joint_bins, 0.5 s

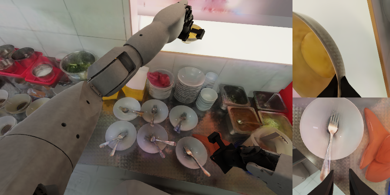R joints -57 -63 96 122 -72 -48 -16, 398 -146 170, 20 28 -94, 82 -57 1, 21. L joints 66 16 -47 -46 -43 9 64, 911 146 381, 54 -9 -84, -83 14 -55, 4. Torso joints -79. Base. Head 21 53. Camera 132 78 834, 56 21 -80, 36 -93 1

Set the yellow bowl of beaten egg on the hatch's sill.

128 128 128 128 128 128 128 64 126 127 128 129 128 127 124 0 128 128 128 128 128 128
